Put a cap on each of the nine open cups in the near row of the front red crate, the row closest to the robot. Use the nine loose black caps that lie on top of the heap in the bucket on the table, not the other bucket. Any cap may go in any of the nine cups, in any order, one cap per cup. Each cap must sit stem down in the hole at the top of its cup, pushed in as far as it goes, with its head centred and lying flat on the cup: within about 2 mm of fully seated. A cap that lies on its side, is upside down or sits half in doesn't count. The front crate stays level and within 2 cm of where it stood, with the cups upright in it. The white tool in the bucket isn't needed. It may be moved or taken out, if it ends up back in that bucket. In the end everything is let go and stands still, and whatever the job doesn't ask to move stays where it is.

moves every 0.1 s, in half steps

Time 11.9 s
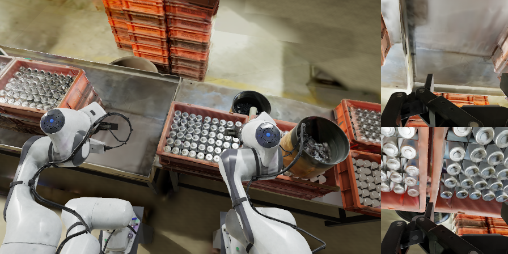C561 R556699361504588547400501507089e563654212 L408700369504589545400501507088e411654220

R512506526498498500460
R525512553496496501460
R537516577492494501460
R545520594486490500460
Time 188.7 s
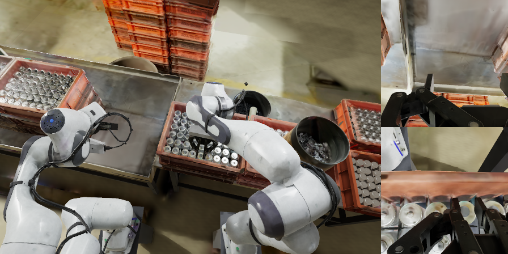C561 R514726344489582445402501521025e563628278 L408700369504589545400501507088e411654220

hold
hold
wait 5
R510474515
R519448529504502499500
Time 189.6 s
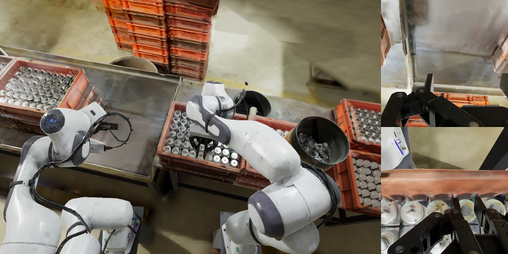C561 R515726345489583445402501521025e563628278 L408700369504589545400501507088e411654220

R536444547506502499528
R552448557506502499528
R560460561504500499527
R547476543500500500515
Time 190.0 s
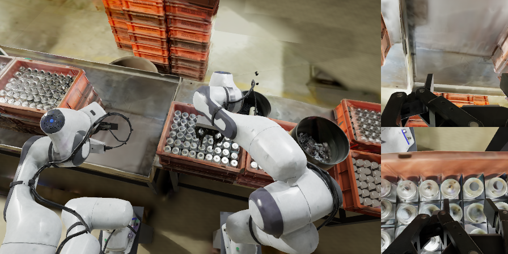C561 R523719354489586450403501523051e564628278 L408700369504589545400501507088e411654220

R546484545500500500500
R547490551500500500500
R554490560502500498500
R540492550
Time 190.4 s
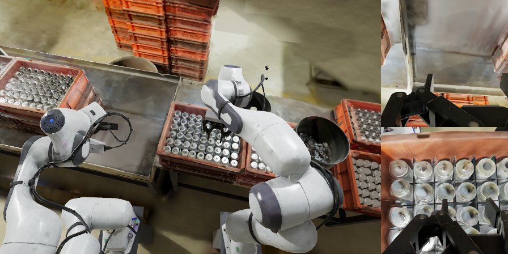C561 R532718362489588454403500523053e565628281 L408700369504589545400501507088e411654220

R543492554502500500500
R546492558502500500500
R555490566504500497500
R541492554
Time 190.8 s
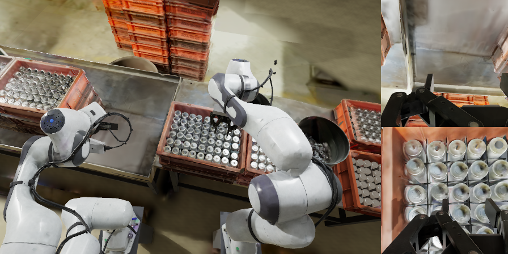C561 R540716370490590457403501524053e565628284 L408700369504589545400501507088e411654220

R542494558504500499500
R544494560504500499500
R553494568506500499500
R541496556
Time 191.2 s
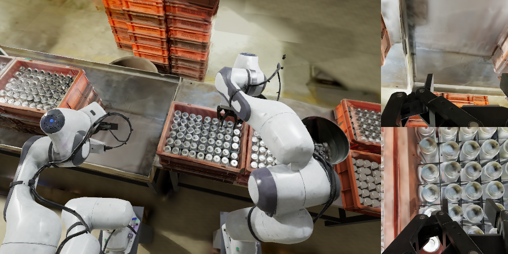C561 R548715378490591461403500524053e566629288 L408700369504589545400501507088e411654220

R544496560504500499500
R547498565506500497500
R554498572508500497500
R540498560506502499500
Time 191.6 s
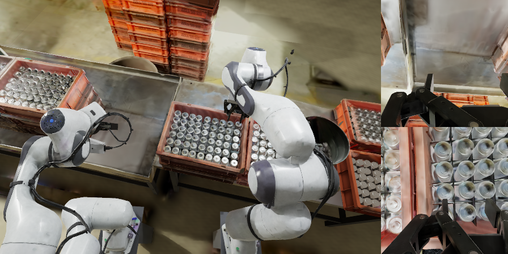C561 R557714386492593465403501525053e567630292 L408700369504589545400501507088e411654220

R542500562506502499500
R547500565506500499500
R554500574508500499500
R542500560
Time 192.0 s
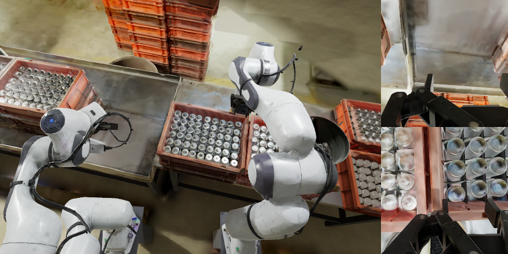C561 R565713395492595470403500526053e568631297 L408700369504589545400501507088e411654220

R545502564506500499500
R547504567508500497500
R552504575508502497500
R540504562
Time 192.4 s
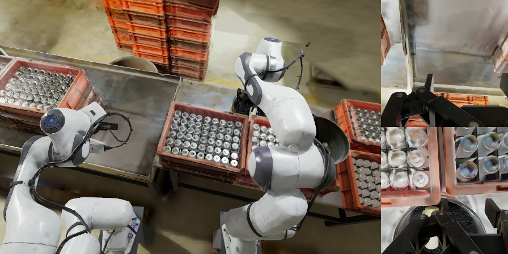C561 R573713403493596474404500527053e569633302 L408700369504589545400501507088e411654220

R545508564506500499500
R547512569506500499500
R555514576508500497500
R542512562
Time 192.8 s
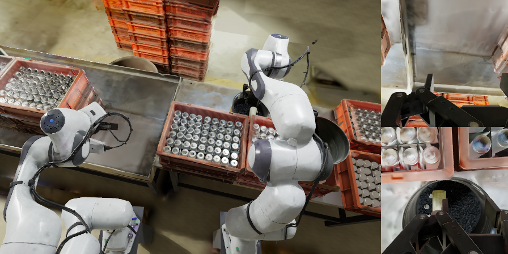C561 R582714412494598479404500528053e571635308 L408700369504589545400501507088e411654220

R542526560506500497500
R542542558506500499500
R548554561508500499500
R536546547
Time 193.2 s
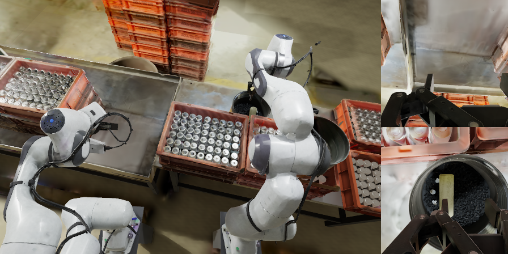C561 R589719419495598483404500528053e572638313 L408700369504589545400501507088e411654220

R528558538504502499500
R521570531504502499500
R521582529506502499500
R513570518
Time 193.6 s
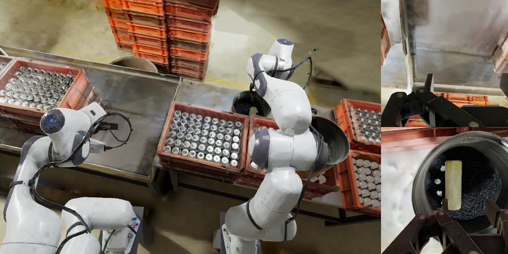C561 R595728424496599487404500529053e574641317 L408700369504589545400501507088e411654220

R507572505502500500500
R502566498502500500500
R499564496
R497558492502500502500
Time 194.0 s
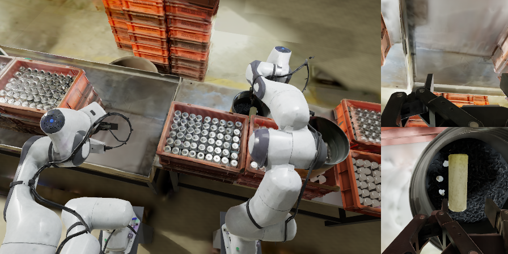C561 R597737426497599489404501529053e574642319 L408700369504589545400501507088e411654220

R497546492
R497540492
R495534493
R493532493500502502500
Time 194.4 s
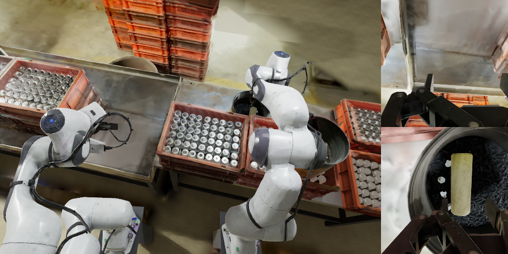C561 R597741425498599489404501528053e574642319 L408700369504589545400501507088e411654220

R491532495
R491532495
R491532495
R491530495
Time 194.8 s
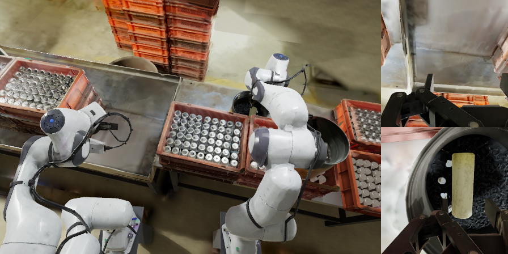C561 R598744425498599490404501529053e575643319 L408700369504589545400501507088e411654220

R491524495
R491518495
R491512495
R491512495
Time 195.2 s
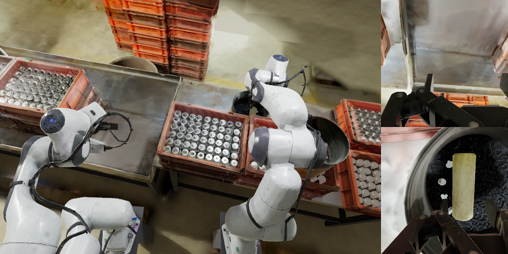C561 R598746424498599489404501529053e575643319 L408700369504589545400501507088e411654220

R491510497
R492508499
R490504502
R490502502
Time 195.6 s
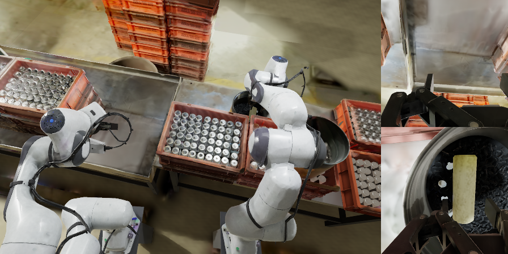C561 R598747424498599489404501529053e575643320 L408700369504589545400501507088e411654220

R490500504
R492498501
R494498501
hold
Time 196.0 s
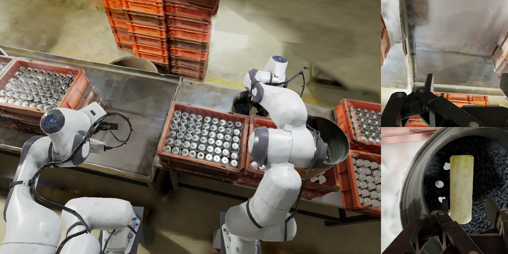C561 R596747424497599489404500529053e574643320 L408700369504589545400501507088e411654220

hold
hold
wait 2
R500522498507500491500
R498542498510500484500
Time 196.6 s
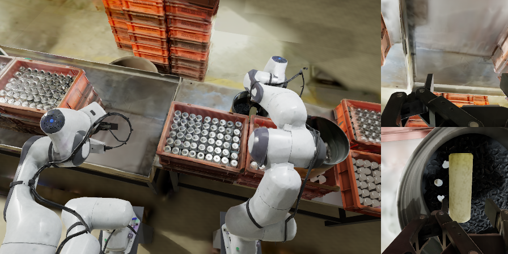C561 R596748425497600492404500529053e574643320 L408700369504589545400501507088e411654220

R497548492509500482500
R499548482505500479500
R505536481503500481500
R509528480503500481500
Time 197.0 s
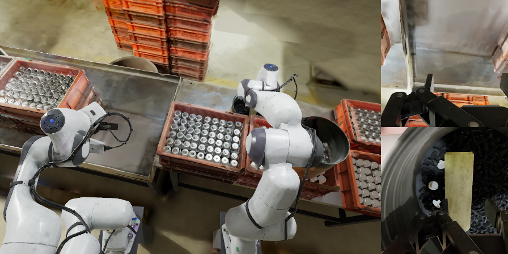C561 R594756425503600495405505529053e572643320 L408700369504589545400501507088e411654220

R511520482503500483500
R512510484502498488500
R512506484500498490500
R512504486501500492500
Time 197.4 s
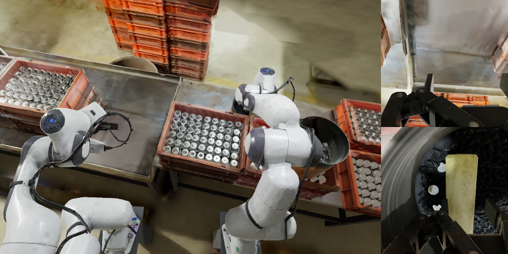C561 R594760424506600497405507529053e572643320 L408700369504589545400501507088e411654220

R512506486501500492500
R510504486501500492500
R510504486499498492500
R510504486499498492500
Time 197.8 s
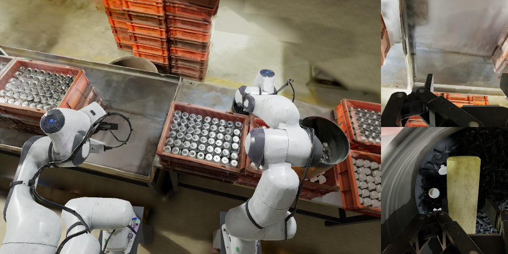C561 R595761424506600497405507530053e572643320 L408700369504589545400501507088e411654220

R510502488499498492500
R511500490499498492500
R511496492499498492500
R511496492499498492500
R511496492499500492500
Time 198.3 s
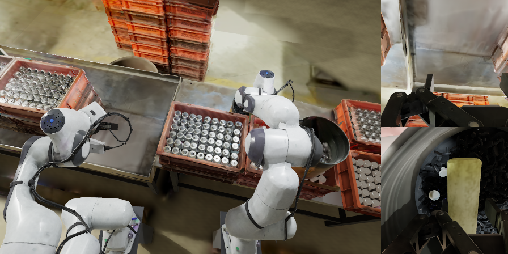C561 R595762423507600497405508529053e572643320 L408700369504589545400501507088e411654220

R511496492499500492500
R507496493501500494500
R503496495
R499494494
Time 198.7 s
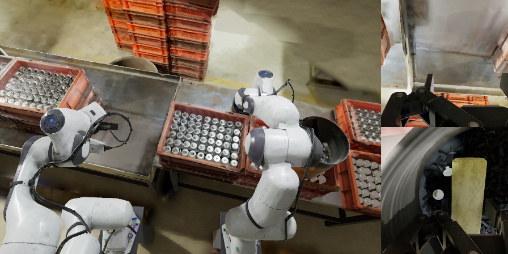C561 R596762423510599497405510529053e572643320 L408700369504589545400501507088e411654220

R499494494
R499494496
hold
hold
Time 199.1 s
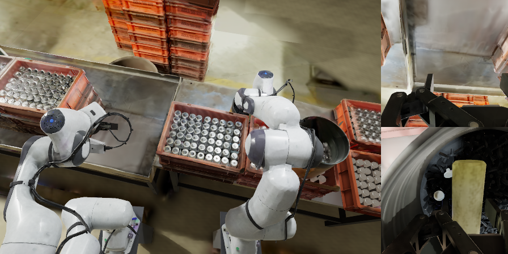C561 R596761422510599497405510529053e572642319 L408700369504589545400501507088e411654220

hold
hold
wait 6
R500502502498500500460
R500502502498500500460
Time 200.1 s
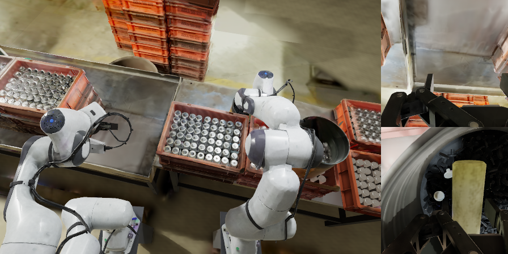C561 R596761422510599497405510529046e572642319 L408700369504589545400501507088e411654220

R500502502498500500460
R500502502498500500461
R500502502498500500461
R500502502498500500461
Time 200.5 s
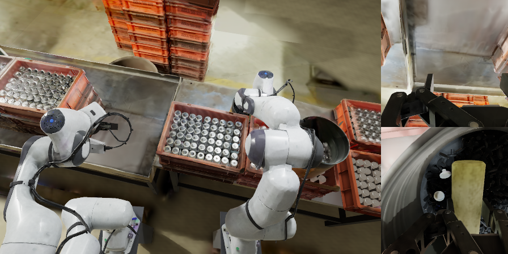C561 R596761422510599497405510529040e572642319 L408700369504589545400501507088e411654220

hold
hold
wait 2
R499492504
R497484505
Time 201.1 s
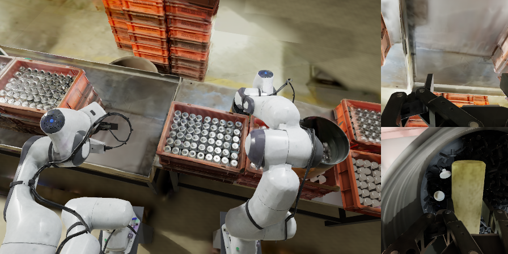C561 R596761422510599496405511529040e571642319 L408700369504589545400501507088e411654220

R478482514503500508490
R457480523506500515490
R440482532510500523490
R433484535511500529490
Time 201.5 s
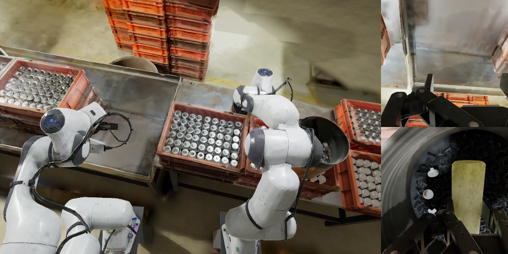C561 R591760424505600497405506530040e571642319 L408700369504589545400501507088e411654220

R446486531510498525490
R460490527510498523490
R468492525509498519490
R470492525509498517490
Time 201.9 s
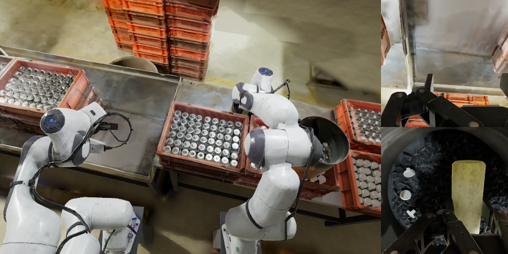C561 R584760426497600499405497531040e571643320 L408700369504589545400501507088e411654220

R472490525508496515490
R477490522508496513490
R483494519508498513490
R486500514508498511490
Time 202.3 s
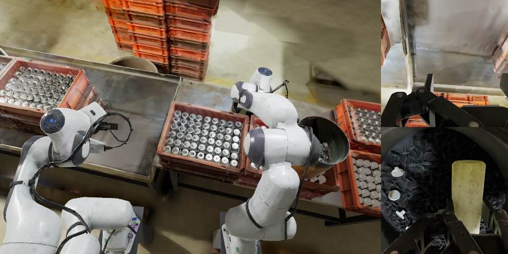C561 R581760428494600500405494530040e571643321 L408700369504589545400501507088e411654220

R488502514507498509490
R490502514507498509490
R492504511507498509490
R492502511507498509490
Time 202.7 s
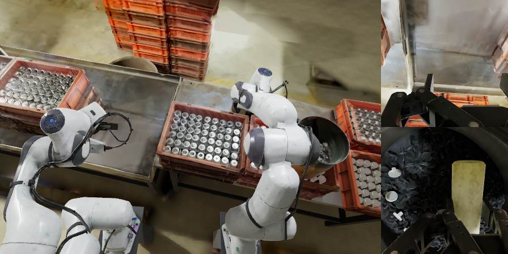C561 R581761428493600500405494530040e571644321 L408700369504589545400501507088e411654220

R493502509507498509490
R493502509507498507490
R493502509507498507490
R493502509507498507490
R493502509507498507490
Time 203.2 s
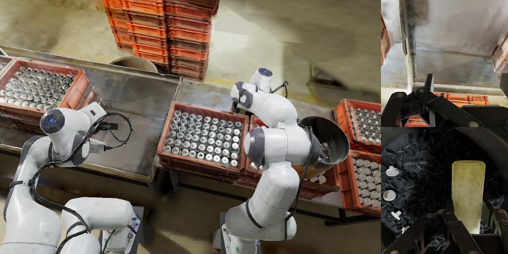C561 R581761429492600501405492530040e572644321 L408700369504589545400501507088e411654220

R495502505505498505490
hold
hold
hold
